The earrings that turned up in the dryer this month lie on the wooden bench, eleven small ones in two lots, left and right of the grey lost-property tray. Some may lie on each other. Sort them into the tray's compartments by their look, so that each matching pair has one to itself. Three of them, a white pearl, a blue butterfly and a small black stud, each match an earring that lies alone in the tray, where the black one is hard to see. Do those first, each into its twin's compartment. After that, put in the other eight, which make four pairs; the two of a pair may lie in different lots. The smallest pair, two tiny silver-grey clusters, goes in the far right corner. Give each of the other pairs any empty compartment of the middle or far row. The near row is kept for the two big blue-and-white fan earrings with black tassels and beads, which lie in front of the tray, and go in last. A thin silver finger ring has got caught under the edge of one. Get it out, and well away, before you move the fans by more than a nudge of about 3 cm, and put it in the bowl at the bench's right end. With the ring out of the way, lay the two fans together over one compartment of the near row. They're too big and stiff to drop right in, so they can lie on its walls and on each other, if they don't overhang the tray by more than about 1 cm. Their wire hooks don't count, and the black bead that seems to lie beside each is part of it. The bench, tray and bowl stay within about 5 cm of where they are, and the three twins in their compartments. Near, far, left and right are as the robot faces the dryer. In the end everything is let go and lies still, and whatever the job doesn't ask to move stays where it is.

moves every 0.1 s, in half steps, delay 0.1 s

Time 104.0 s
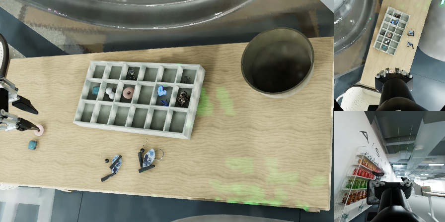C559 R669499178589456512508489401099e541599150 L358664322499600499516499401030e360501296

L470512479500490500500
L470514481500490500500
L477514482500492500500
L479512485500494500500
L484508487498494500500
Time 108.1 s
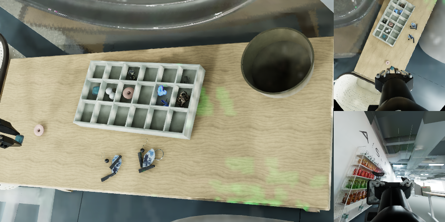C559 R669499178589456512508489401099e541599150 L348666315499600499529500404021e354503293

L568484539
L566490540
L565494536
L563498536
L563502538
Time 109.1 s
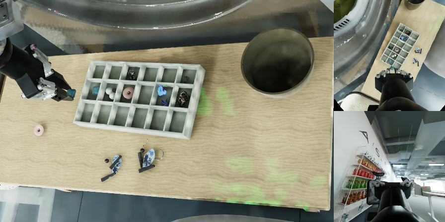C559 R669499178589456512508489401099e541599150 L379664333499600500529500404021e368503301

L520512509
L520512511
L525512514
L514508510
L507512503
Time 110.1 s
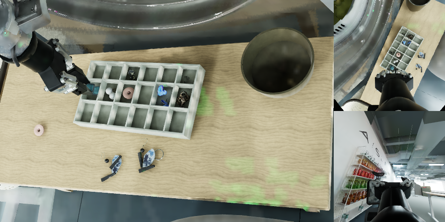C559 R669499178589456512508489401099e541599150 L384669335499600499528500404021e372508305

L502512502500500500514
L502506502500500500505
hold
hold
hold
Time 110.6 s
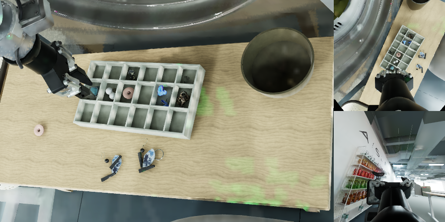C559 R669499178589456512508489401099e541599150 L384671335499600499528500404026e372510306

hold
hold
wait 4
L500482500
L500464500
L474452492500500498509
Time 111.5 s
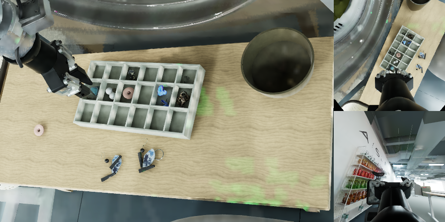C559 R669499178589456512508489401099e541599150 L384669335499600499528499404026e371509305

L449450484500500500509
L431470477502498500507
L435486477
L437496474
L439504476
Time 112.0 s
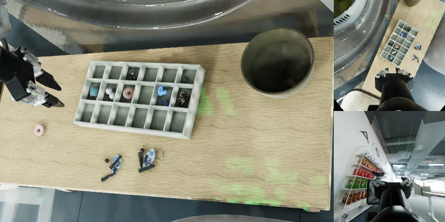C559 R669499178589456512508489401099e541599150 L371663330499600499528499404034e365502299

L441510476
L443512473
L465506484
L472508489
L472510491
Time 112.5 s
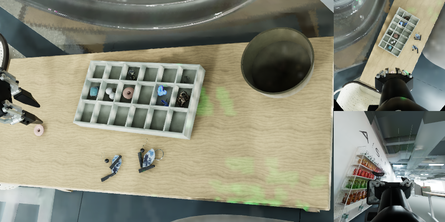C559 R669499178589456512508489401099e541599150 L359665326499600499528499404034e359503297

L469514487
L475514486
L480510489
L482508491
L485508492
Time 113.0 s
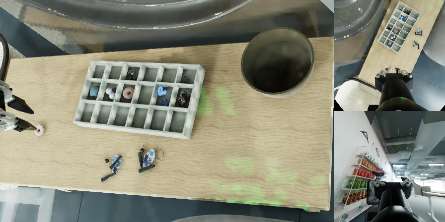C559 R669499178589456512508489401099e541599150 L354667324500600500528500404034e356505296

L484508491
L484508491
L486508492
L491504493
L495502495
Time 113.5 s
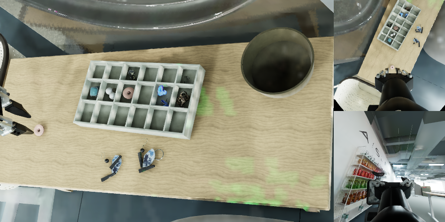C559 R669499178589456512508489401099e541599150 L351669323500600500528500404034e355506296

L497500496
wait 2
L497518496
L500534498
L499538496
L499530494
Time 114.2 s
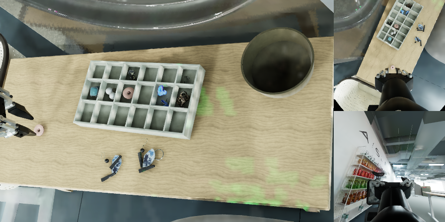C559 R669499178589456512508489401099e541599150 L351672323499600500528500404034e354509297

L499522494
L502516498
L502510498
L502506500
L502502502500500500481
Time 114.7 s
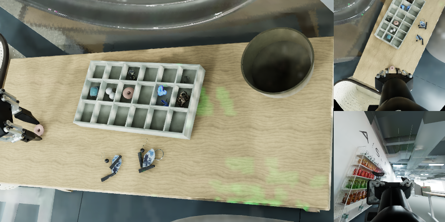C559 R669499178589456512508489401099e541599150 L350676322499600499528500404034e354513299

L502502502500500500481
L501502504500500500485
L500502502500500500494
L500494502500500500495
L500486502500500500495
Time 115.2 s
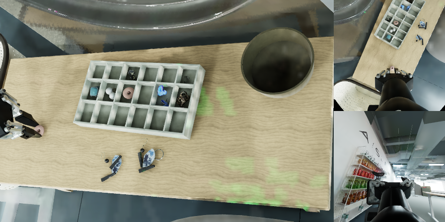C559 R669499178589456512508489401099e541599150 L351677322499600499528499404020e354512299

L500454502500500500505
L502428502
L504444510
L505472515
L501492504
